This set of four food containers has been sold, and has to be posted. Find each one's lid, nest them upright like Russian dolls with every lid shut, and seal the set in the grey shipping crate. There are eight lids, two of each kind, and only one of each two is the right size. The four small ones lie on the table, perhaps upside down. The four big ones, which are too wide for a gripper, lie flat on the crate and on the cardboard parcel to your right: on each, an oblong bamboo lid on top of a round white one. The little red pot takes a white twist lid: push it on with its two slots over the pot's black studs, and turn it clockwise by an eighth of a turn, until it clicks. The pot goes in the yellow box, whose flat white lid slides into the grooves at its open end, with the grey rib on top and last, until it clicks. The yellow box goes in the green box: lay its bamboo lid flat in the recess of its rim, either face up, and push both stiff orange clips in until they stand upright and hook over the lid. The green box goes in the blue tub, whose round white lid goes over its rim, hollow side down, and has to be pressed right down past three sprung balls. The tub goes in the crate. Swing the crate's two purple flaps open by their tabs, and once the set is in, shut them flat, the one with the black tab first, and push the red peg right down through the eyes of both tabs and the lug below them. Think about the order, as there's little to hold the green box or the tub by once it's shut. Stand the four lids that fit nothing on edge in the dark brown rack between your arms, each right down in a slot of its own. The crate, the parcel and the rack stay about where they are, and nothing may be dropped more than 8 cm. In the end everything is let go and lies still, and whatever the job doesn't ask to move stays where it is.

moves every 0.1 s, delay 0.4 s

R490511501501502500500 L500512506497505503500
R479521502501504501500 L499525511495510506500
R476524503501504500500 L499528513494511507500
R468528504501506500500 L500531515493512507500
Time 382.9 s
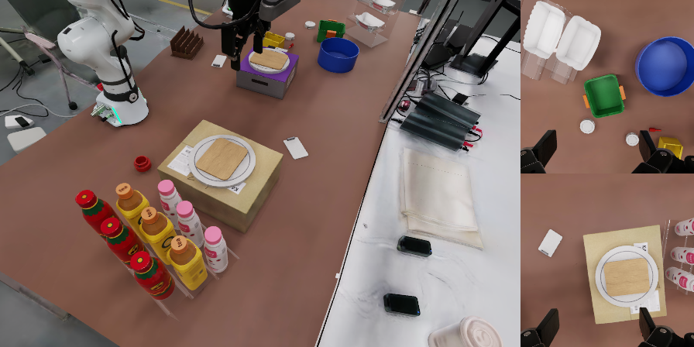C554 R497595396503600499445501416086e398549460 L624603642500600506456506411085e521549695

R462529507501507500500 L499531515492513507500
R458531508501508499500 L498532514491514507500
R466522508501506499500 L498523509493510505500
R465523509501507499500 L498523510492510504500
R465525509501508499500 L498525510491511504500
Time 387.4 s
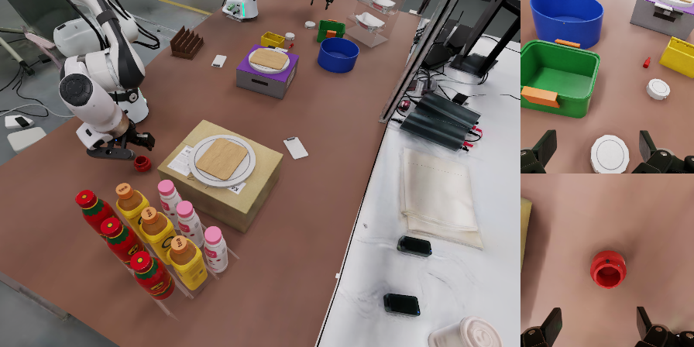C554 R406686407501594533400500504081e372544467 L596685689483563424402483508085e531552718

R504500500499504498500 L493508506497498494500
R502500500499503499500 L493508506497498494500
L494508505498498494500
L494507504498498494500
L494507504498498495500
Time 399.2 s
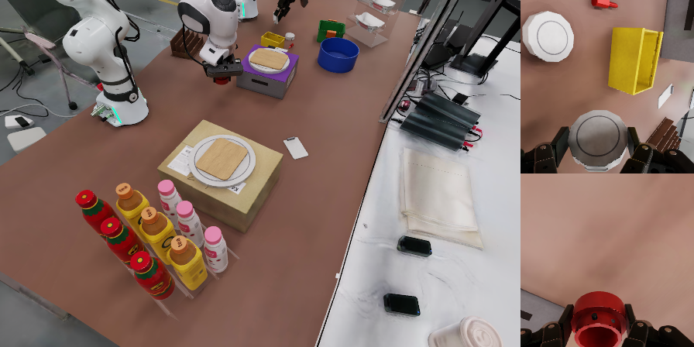C554 R471672490491595530403499475057e378544480 L532690660447567447472428437062e505543705

R533497539505498500490 L472493479509499502490
R534497539504497501490 L470493478510498502490
R538496543504497501490 L465493475511498503490
R532497536503497501490 L472493479509499502490
R532498536503496501490 L471493479509500501490
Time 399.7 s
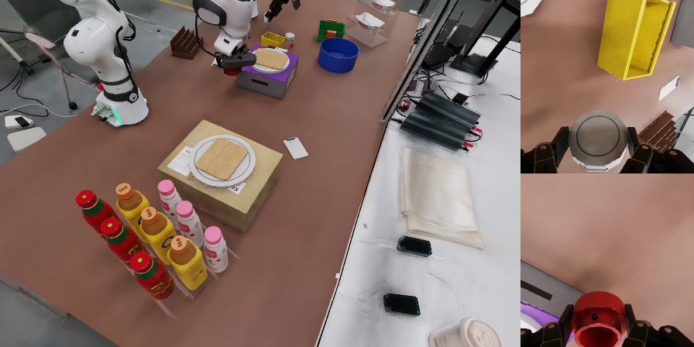C554 R481670502490595530404499471057e386544479 L519689654441569457478436427062e496542702

R532498536502496501490 L469493477509499500490
R535497539502495501490 L463493474510499501490
R529498533502496502490 L470493478507500500490
R530498535503496502490 L470493479507500499490
R531497536503496503490 L468493477508500499490
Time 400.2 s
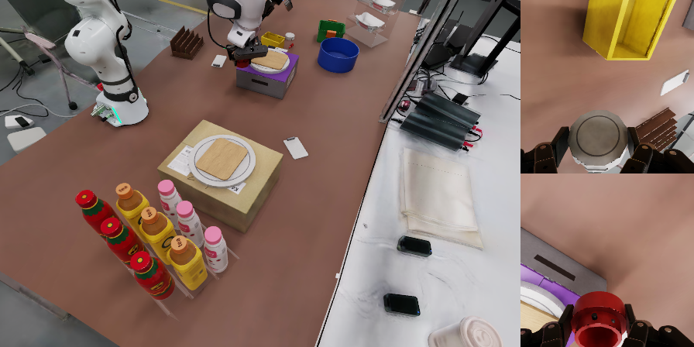C554 R491668514490595531405501468057e394546479 L507688648438571467482446418062e486542701

R534496540503495503490 L463492474509500500490
R528497534502496503490 L470493477507500499490
R529498536502495503490 L469491474506500499490
R530498537502495503490 L467491471506500499490
R533496541503495503490 L461490468507500499490
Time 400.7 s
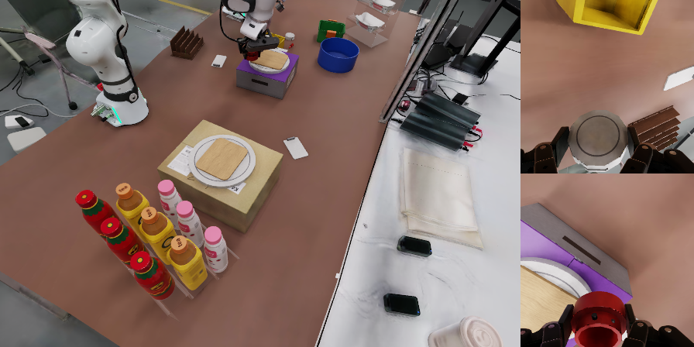C554 R500666525490595530407502464057e403549480 L494687642436573477483456412062e478543702

R528498534503496503490 L469491471505501499490
R527499533503496503490 L467491470505501498490
R526499531502496503490 L466492469505500498490
R528498533502496503490 L460492466506500498490
R522498528502496503490 L468493470504500498490
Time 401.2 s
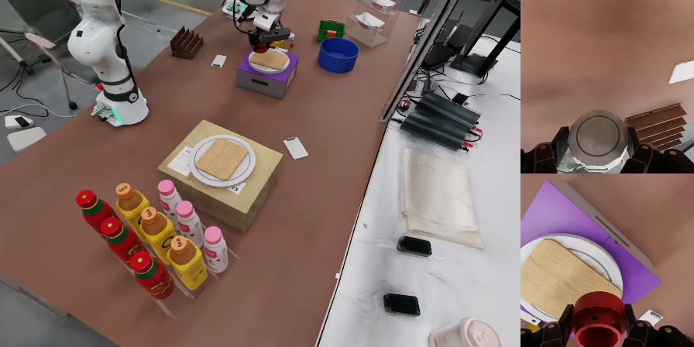C554 R510664536488595530409501460057e413553481 L481686637435575487482468407062e473544703

R516500520502497502490 L465493469504500498490
R510502512502498502490 L462494467504500498490
R505503507502499503490 L456494464504500498490
R503502505502499503490 L462494468
R502501505502499503490 L458494467503500501490
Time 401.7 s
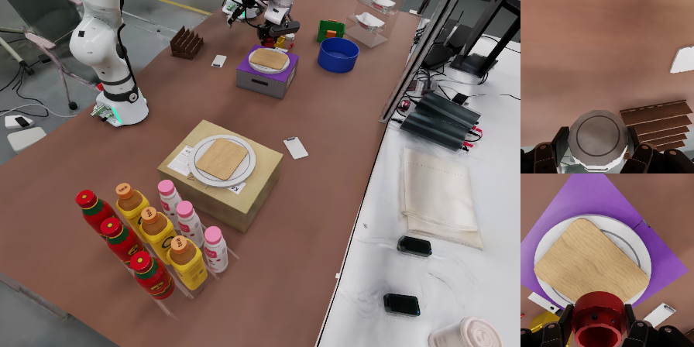C554 R518663546487595530410501456057e421559483 L469684631437578496480478405062e470544704

R502501505 L456493466504500501490
R503501504 L451493464505500501490
R503502504 L459493468503501502490
R502501503 L457492467503501503490
R500500503 L457492467503501503490
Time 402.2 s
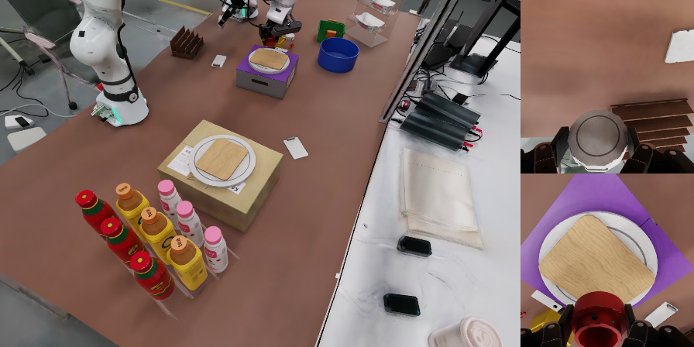C554 R519663547486594530410501456057e423560483 L458683625441581502478487403062e469545703

R499499502 L455491466504501503490
R498498501 L457489467503501504490
R498498500 L460488467502500505490
R498498499 L465488469501500506490
R498498499 L468489472500499506490
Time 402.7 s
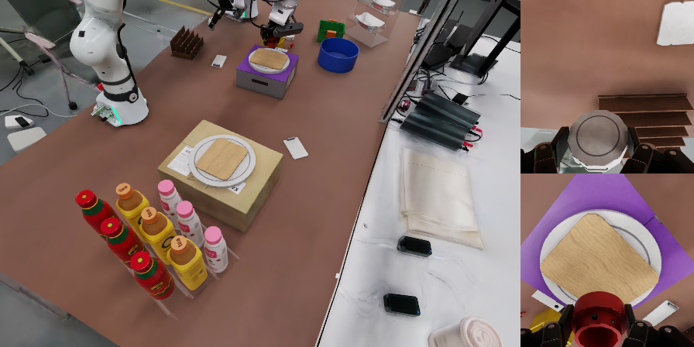C554 R520664548484594531411499455057e425562483 L446684619446584509477495403062e475544698

R498498499 L469489475500499506490
R498498499 L472490478499499505490
R498498499 L476490479499500504490
R498498499 L478491479499500504490
R498498499 L479491478499499504490
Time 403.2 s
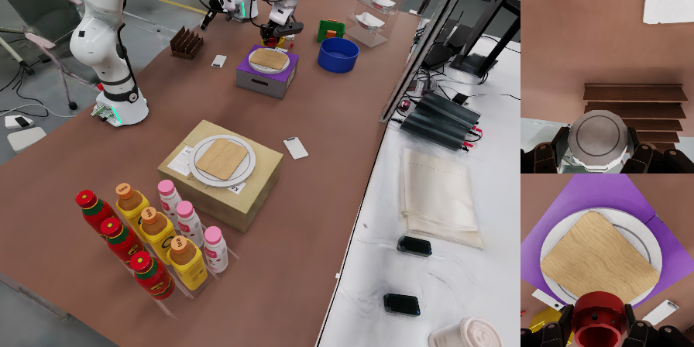C554 R520664548484594531411500455057e426562484 L438683614447584514475501403062e489544689

R498498499 L479491478499499504490
R498499500 L481491479499499504490
R498500500 L484492481499499504490
R498501500 L486492482498499504490
R498501499 L487493483498499504490
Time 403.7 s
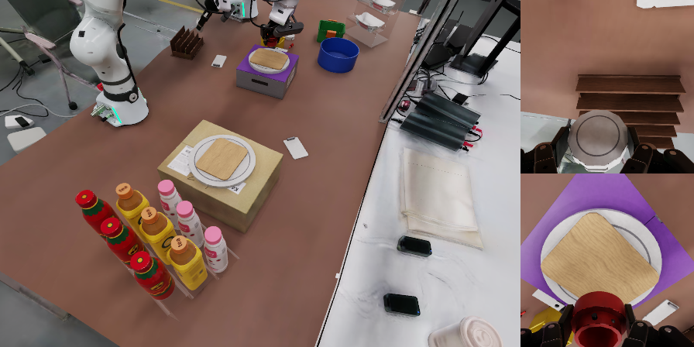C554 R520664548484594531411500455057e425562483 L433682612448584516475502403062e493545685

R498501499 L488493483498499504490
R498501499 L488493483498499504490
L489494486498499504490
L492496491499499503490
L496498496
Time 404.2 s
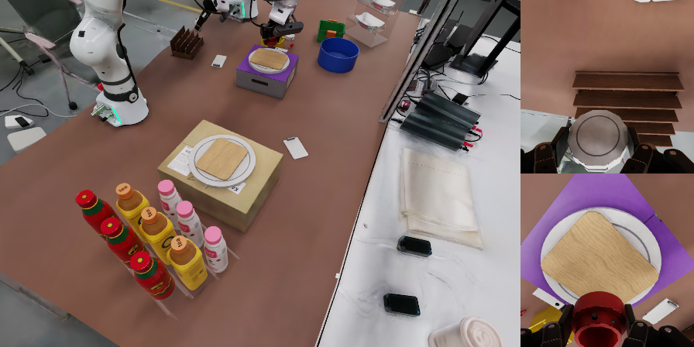C554 R520663548484594531411500455057e425562483 L432682611447583516475503403062e495546683

hold
hold
hold
hold
hold
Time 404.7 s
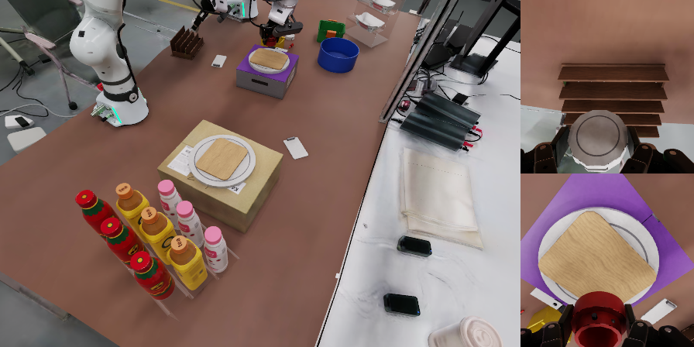C554 R519663548484594531411499455057e425561483 L429680607444582514476500403062e498547681

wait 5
R501510501 L503508501
R502519502 L504516502
R502526503 L504523503
R503532505 L503528505
R504533506500500500490 L499527505
R504532507 L496524505502500503490
R504526507 L494522504502500504490
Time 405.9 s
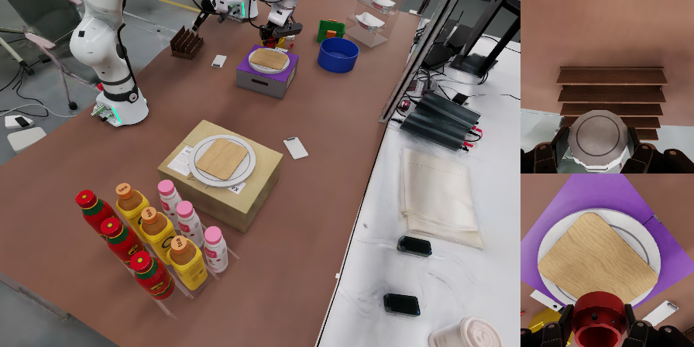C554 R519666548485594531411500455057e425562483 L430682606446583513476499403062e499548680

R503521506 L493520503502500504490
R503516506 L494516503502500503490
R503514505 L494512503502500503490
R503511505 L492509503502500503490
R503509505 L491507503
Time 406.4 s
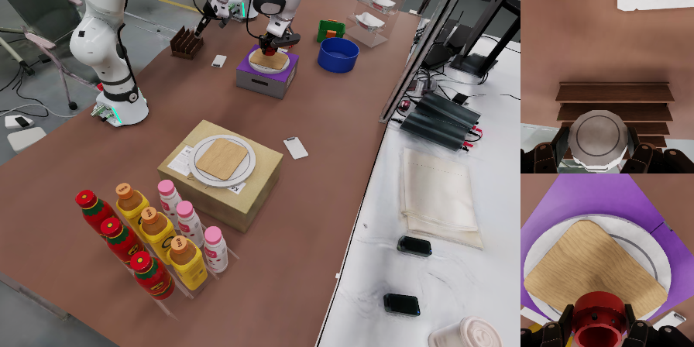C554 R519676548485594532410500456057e428564483 L431689607447584513476499403062e501550675

R503507505 L489507503
R504506505 L488507503
R504505504499499500519 L487507504
R504504502499499500519 L487507504
R505502500499500499519 L490507503502500502490
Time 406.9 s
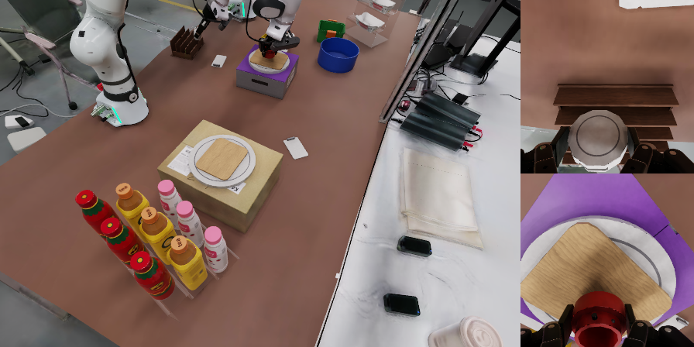C554 R519678548485593532410500456057e429565484 L430691608446583513476500403062e503551673

R506500498499500499514 L492507503502499502490
R504500498 L494506502502499503490
R502500498 L495506501502499503490
L496508501502499503490
R499501498 L496511501502499503490
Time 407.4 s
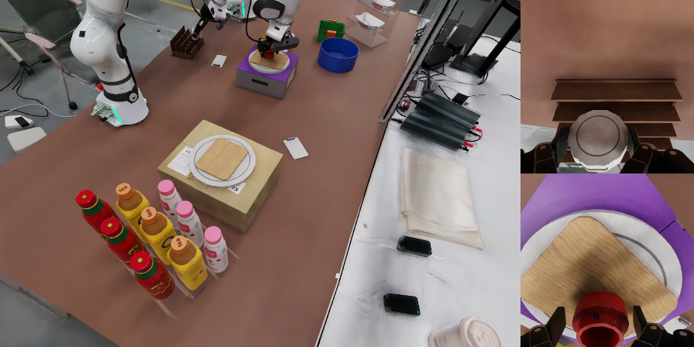C554 R519679550485593532410501455075e430566484 L427691608447584513475500403062e502552672

R499501499 L496512501502500503490
L496512501
L496512501
L496511500
L496511499
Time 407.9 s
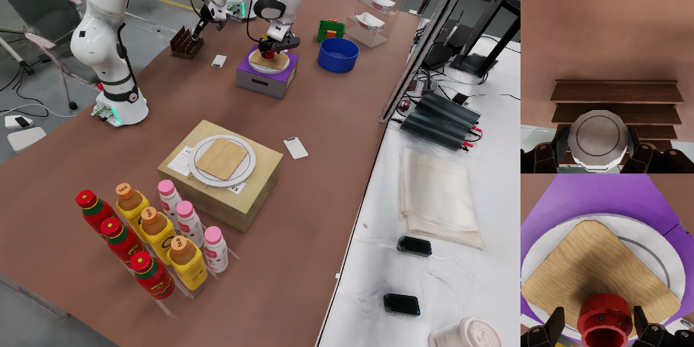C554 R520679550485594532410501455076e430566484 L427692608446583513476500403062e502552671

L496511499
L496509499
L496509500
L496509500
L497509501
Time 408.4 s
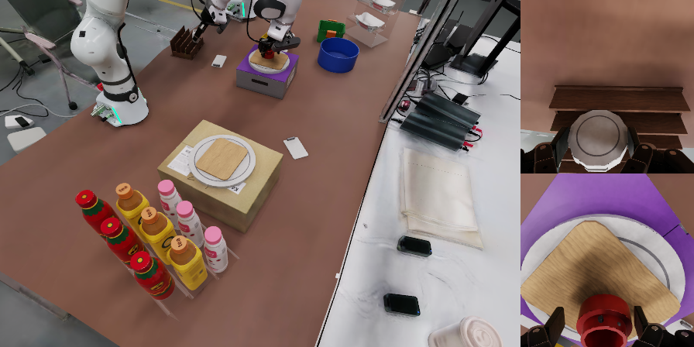C554 R520679550485594531411501455076e430566485 L427695609446583514476501403062e504554669

L497509501
L497509501
L497509501
L497509501
L497509501
L497509501
L497509501
L497509501
L497509501
L497509501
L497509501
L498504501
L499499501
L500495500
L501490500
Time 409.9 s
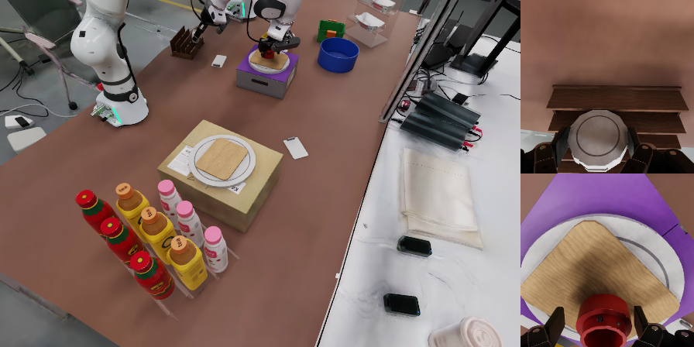C554 R520679550485594531411501455076e430566485 L427695608446583514476501403062e504554668

L501491501
L501492503
L502493504
L501493505
L501494505
L502494504
L502496502
L501497501
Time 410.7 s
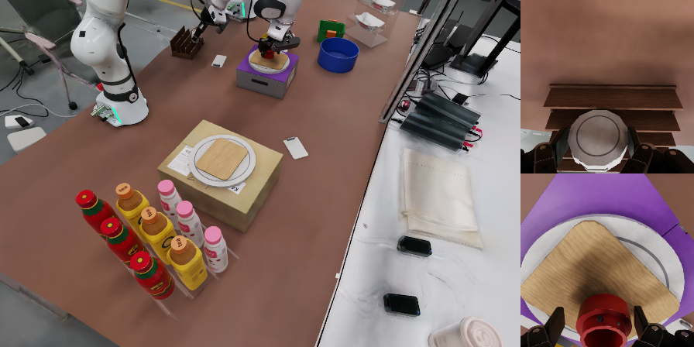C554 R520679550485594531411501455076e430566485 L427694607445583514476500403062e504554669

L500499501
hold
L500501502
L500502502
L501502502
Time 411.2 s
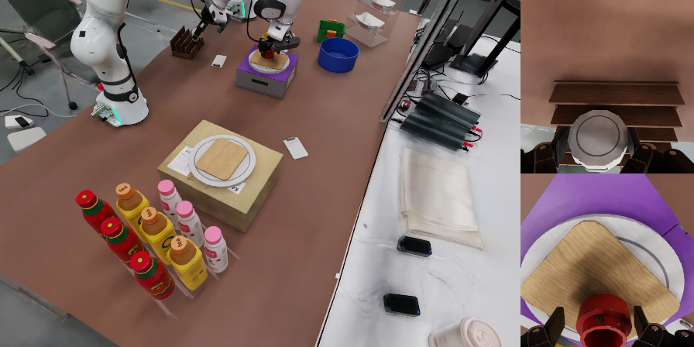C554 R520679550485594531411501455076e430566485 L427692608444582515476501403062e504554670

L501502501
hold
hold
hold
hold
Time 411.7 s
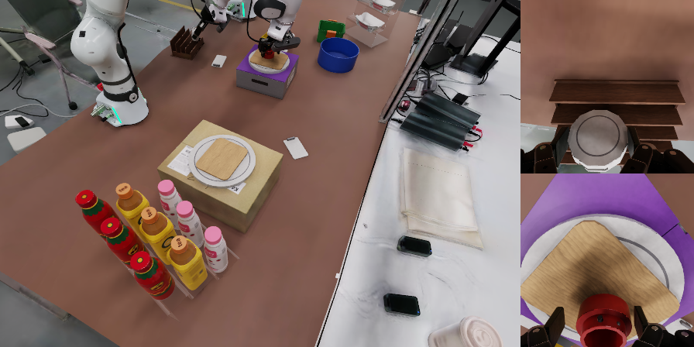C554 R520679550485594531411501455076e430566485 L427692608444582515475501403062e504553670

R499485500 L503500499
R499470500 L505500498
R499471499 L505500498
R495462497500499498500 L506499497
R490458494500497495500 L507499497499499499490
R489464494500497496500 L507499498
R480464489500494491500 L505499499
R471466485500491487500 L504499500
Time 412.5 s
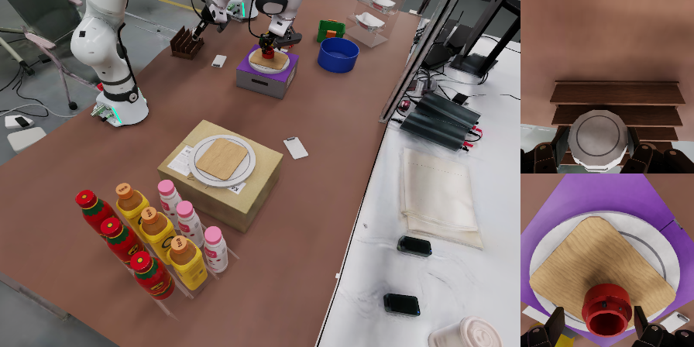C554 R521674550485594531411500455076e429565484 L428692608444582515475501403062e504553670

R468471483500491486500 L502499500
R464470480501489483506 L500500501
R462468478502488481506 L497500501
R467475481502490483506 L496500501
R468477480502489481500 L494500501
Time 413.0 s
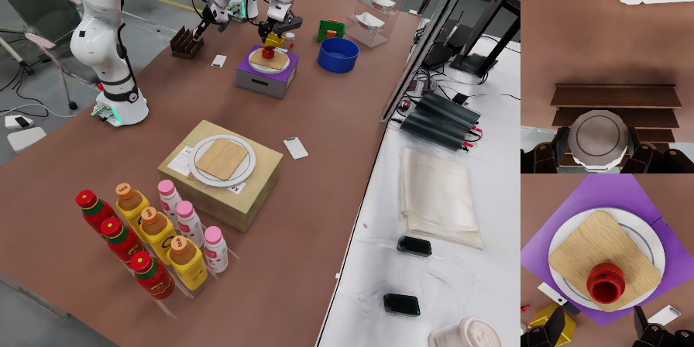C554 R519660549491595529414507450076e420558484 L429692608445582514476500403062e503553671

R470480480502488479500 L492501502
R472483480503486477500 L489501502
R473485479502486475500 L488502502
R475488477501486474500 L489501501
R477490477501486474500 L492501499
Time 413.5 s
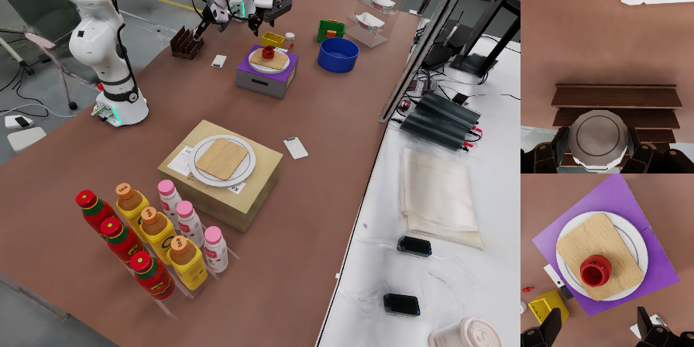C554 R511649544506595529425524439082e401548483 L429692608445582514476500403062e503553671

R479492478500486474500 L494502498
R480493479500486474500 L495502498
R482495479500486474500 L495504498
R484495479500486474500 L495506498
R485497478500487474500 L495508498
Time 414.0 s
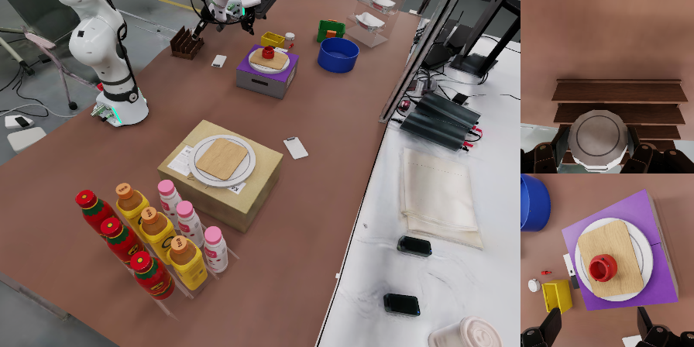C554 R505643539529589536450546426082e381544483 L427692609445582515475501403062e502553671

R486497478499487474500 L496510498
R487499478499487474500 L497512498
R487500478499487475500 L496513498
R488500479499487475500 L496514498
R489501478498487474500 L495514498
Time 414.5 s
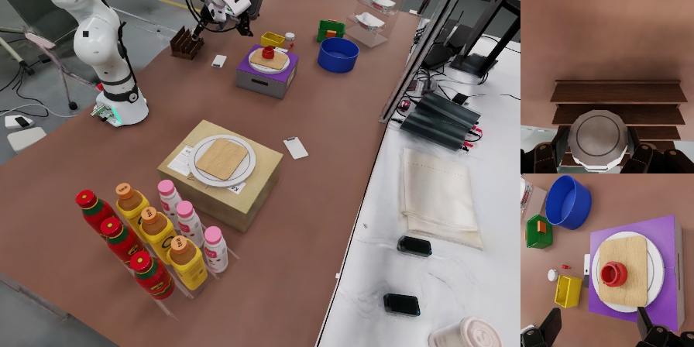C554 R502642536545577545479558421082e372544481 L427693609446583514475500403062e502553671

R489502479498487474500 L494513498
R489503481499487474500 L494511497
R489504481500487474500 L494509497
R491504480500488474500 L494509497
R492506479500488474500 L494509497
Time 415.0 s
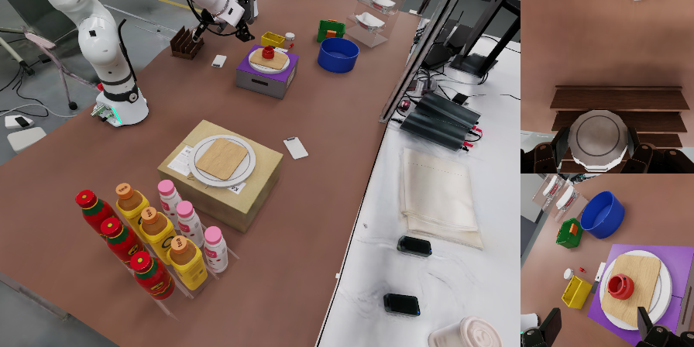C554 R501642532558559556515560421082e371543476 L428695609446583513476500403062e502553670

R494508480500489475500 L494509497
R497512481500489475500 L494509497
R500517483499490475500 L494509497
R505524485499491476500 L494509497
R509529486499491476500 L494509498
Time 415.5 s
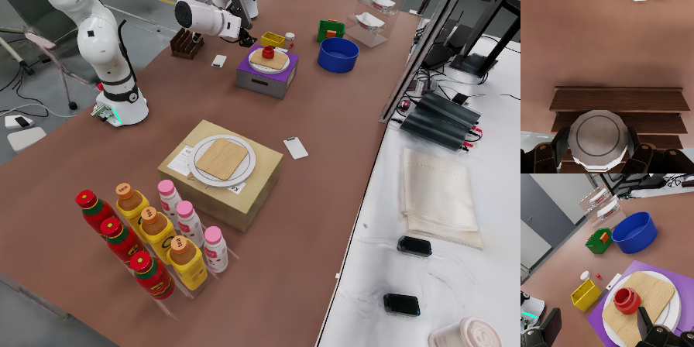C554 R500643530560541569546552428082e372543475 L428695609446583513476500403062e502553670

R513535488499491476500 L494509498
R518538489498490476500 L494509498
R523543492498490478500 L494509498
R525544494497491481500 L494509498
R524542496497492484500 L494509498
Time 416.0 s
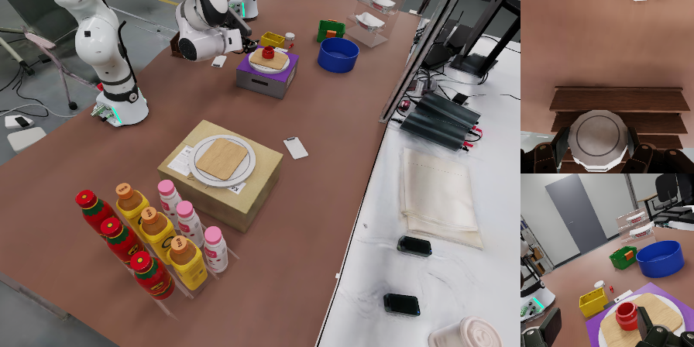C554 R499645528556520581573535441082e382544475 L428695609446583513476500403062e502553670

R521537496497494486500 L494509498
R517530496497495488500 L494509498
R513524494497497490500 L494509498
R510519493497498491500 L494509498
R508515493497499492500 L494509498
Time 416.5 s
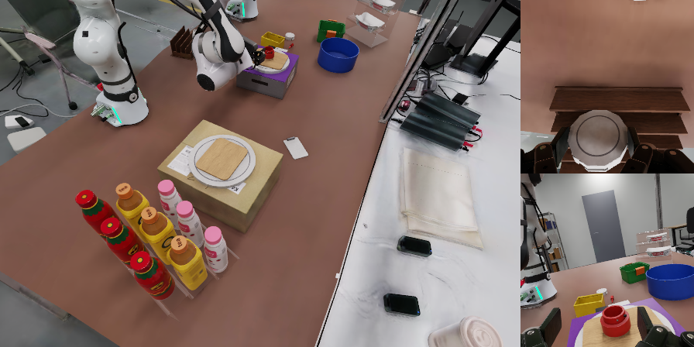C554 R505656529547505588587516452082e407550476 L428695609446583513476500403062e502553670

R506514492498499493500 L494509498
R505514492498499493500 L494509498
R505515492498499493500 L494509498
R504514492498500494500 L494509498
R503512491498501496500 L494509498
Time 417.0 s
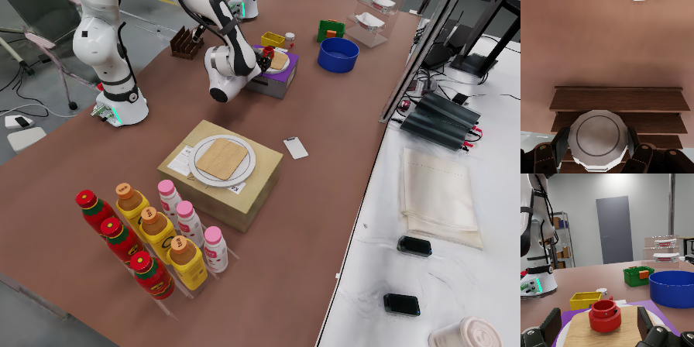C554 R510663530542501591590507458082e420557477 L428695609446583513476500403062e502553670

R501510491497501497500e506504503 L494509498
R500508491497502497500e503502503 L494509498
R499506492497502497500 L494509498
R499507494497502497500 L494509498
R498506496498501498500 L494509498
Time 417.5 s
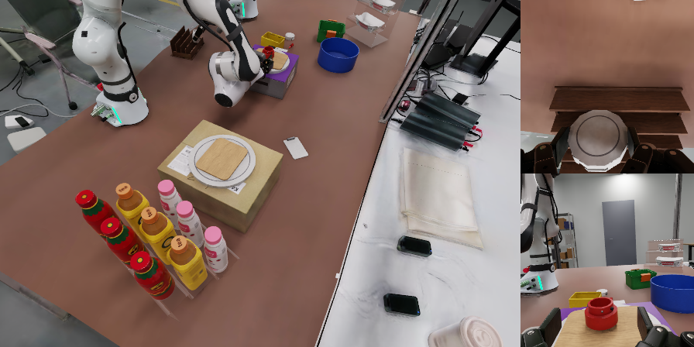C554 R512665530540499592592503460082e424561477 L428695609446583513476500403062e502553670

R498505498 L494509498
R498503499 L494509498
R498501500 L494509498
L494509498
L494509498
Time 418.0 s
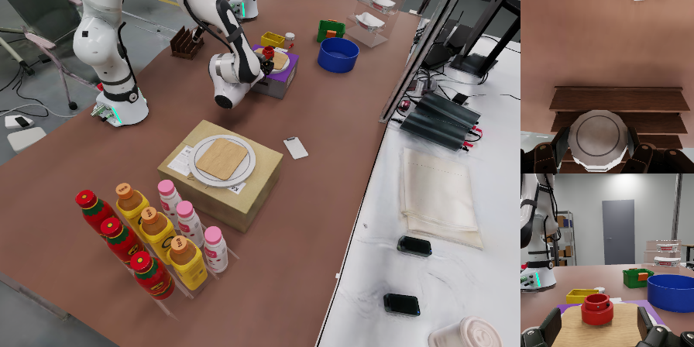C554 R512666528540500592592500460082e425561477 L428695609446583513476500403062e502553669

L494509498
R500498499 L494509498
R500498499 L494509498
R501498500 L494509498
R501498500 L494509498
R501498500 L494509498
R501498500 L494509498
R501498500 L496505498
L497500499
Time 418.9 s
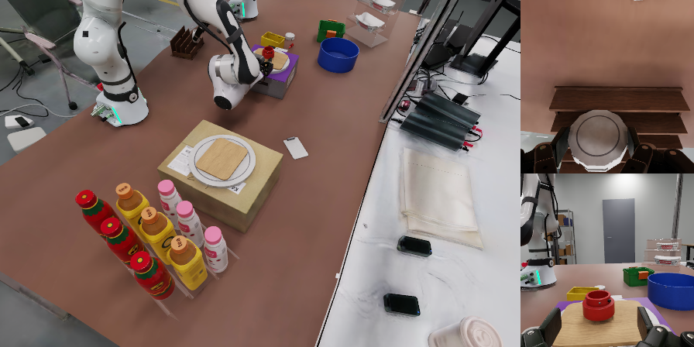C554 R511667528540500592592500460082e425561477 L428695609446583513476500403062e502553669

R501498500 L499496499
L501492500
L501492500
L500492500
L500492501
L499493502
L499493502
L499493502
L500494501
L501495500
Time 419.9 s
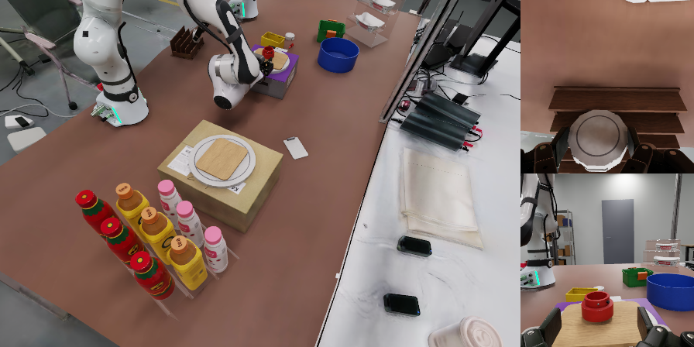C554 R512667528541500591591500459082e425561477 L428695608446583512477499403062e502553670

L501497499
hold
hold
hold
hold
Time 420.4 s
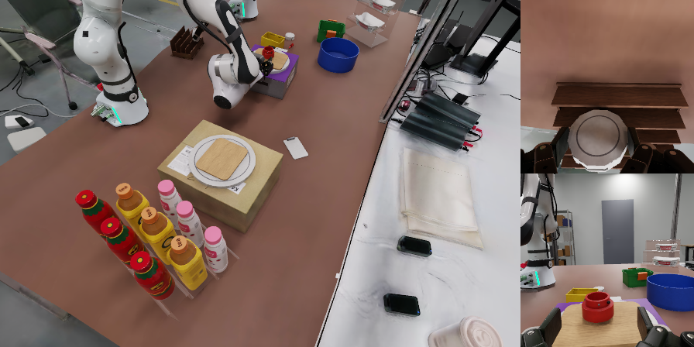C554 R512667528541500591591500459082e425561477 L428693609445582514476500403062e503553671

hold
L497501500
L494501500
L492501500
L490501500501500501490
L489502500
L488502499
L490503499
L492503499
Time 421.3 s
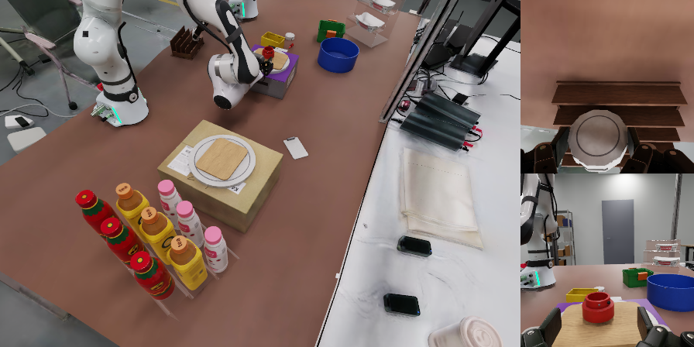C554 R512667528541500591591500459082e425561477 L428693609445582514476500403062e502552671

L494503499
L495504498
L495506498
L495509498
L495511498
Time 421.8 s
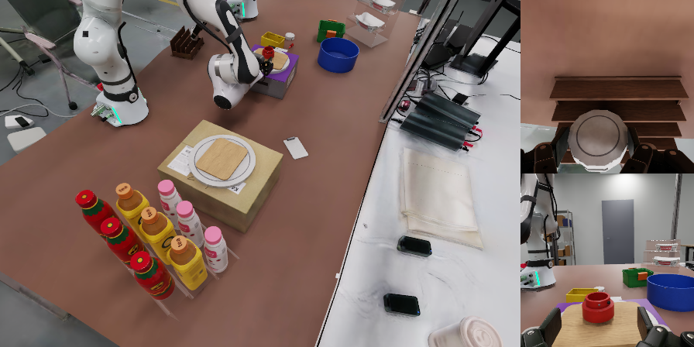C554 R512667528541500591591500459082e425561477 L426692609445582514475500403062e502553671

L495513498
L495514497
L495515497
L495516496
L495517496
L495515496
L495512496
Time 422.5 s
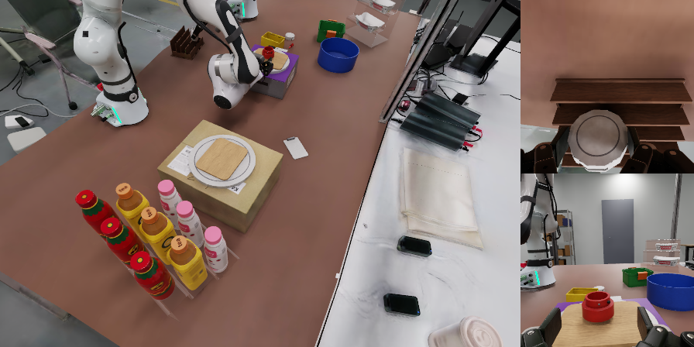C554 R512667528541500591591500459082e425561477 L426694610445582515475500403062e502553670

L496510496
L496509496
L497509497
L497509497
L497509498
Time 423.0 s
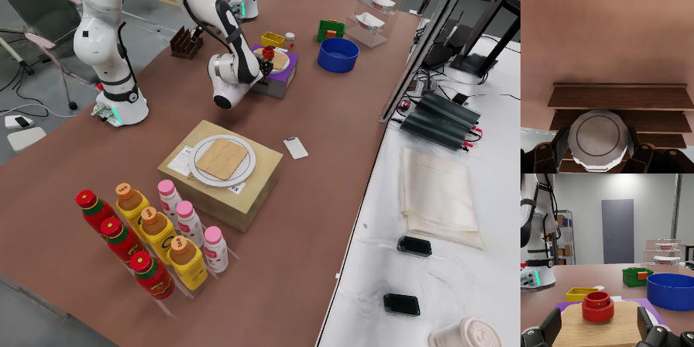C554 R512667528541500591591500459082e425561477 L426696610445582515476501403062e502555668

L498507498
L498504499
hold
hold
L501498500
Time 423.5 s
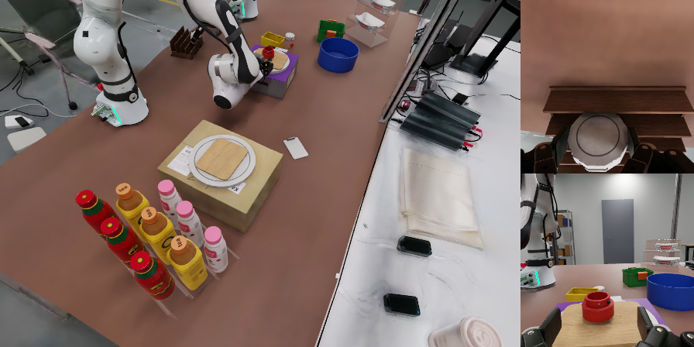C554 R512667528541500591591500459082e425561477 L425697609445582514476500403062e503556666

L501498501
L501498501
L501498501
L501498501
L501498501
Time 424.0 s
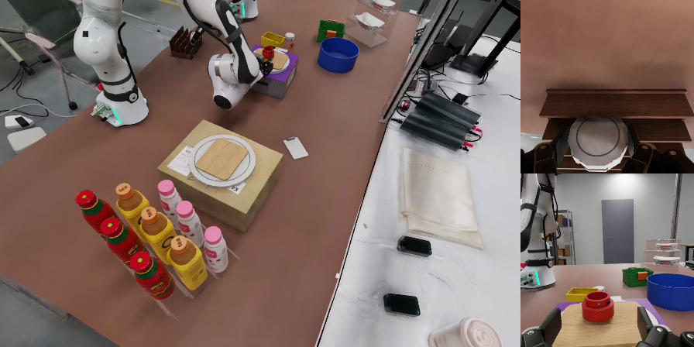C554 R512667528541500591591500459082e425561477 L424698609444581514476501403062e504557664

L502498501
L502498501
L503500500
L504502500
L504504500
L505506500
L505506500
L505506500
L504506501500500500514
L504505501500500500513
L503505501500501500513
L502504501500501500509
L500503501
L499502501
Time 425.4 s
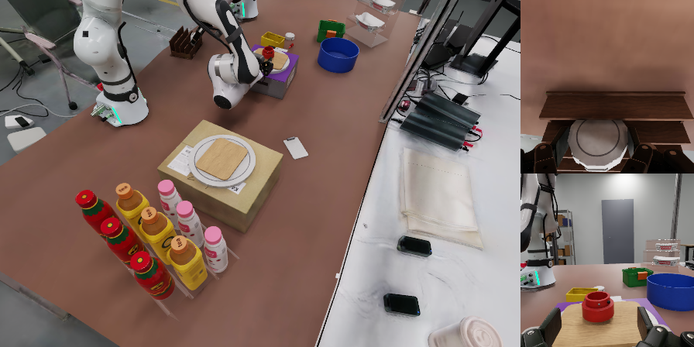C554 R512667528541500591591500459082e425561477 L425699608444582514476501403064e504557664

hold
hold
hold
hold
hold
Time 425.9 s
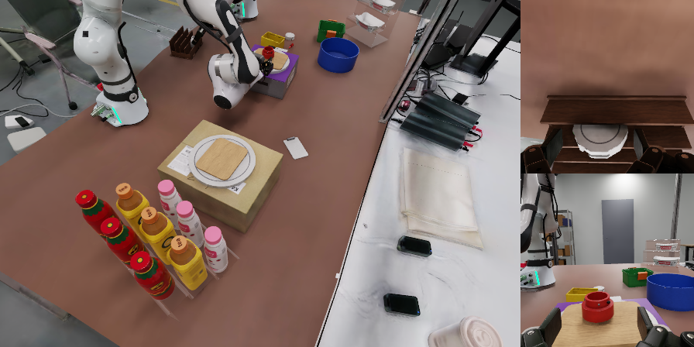C554 R512667528541500591591500459082e425561477 L426700609445582514476501403075e504558664

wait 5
L505486498
L509473497
L513459496
L516447498
L517433500
L517424503
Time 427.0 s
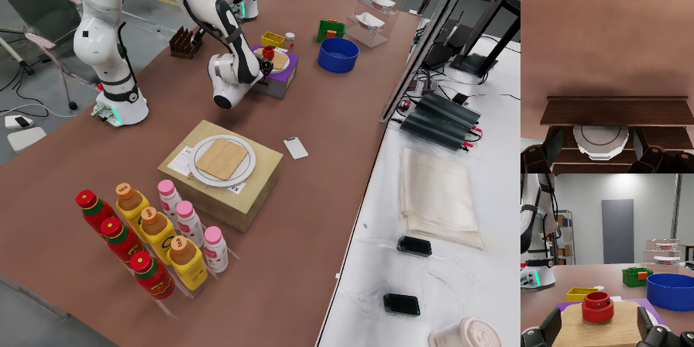C554 R512667528541500591591500459082e425561477 L426699608444582514476500403075e504556666

L533430506499499495500
L549441508498499492500
L558463509498498491500
L558479509498498492500
L554490510499498494500
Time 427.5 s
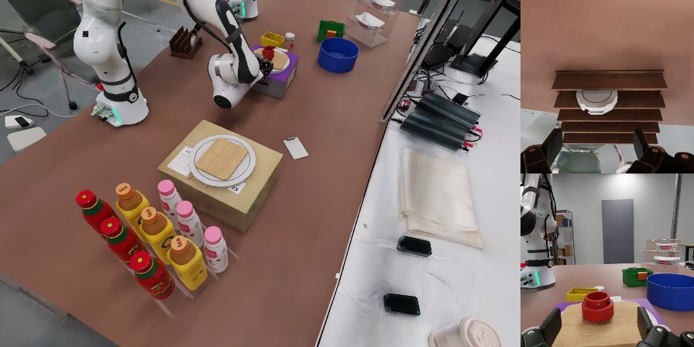C554 R512667528541500591591500459082e425561477 L429681605441579516475500403075e499549677

L537495509500498497500
L536496509
L539496509500499498500
L546495509500499496500
L538495509500500496500
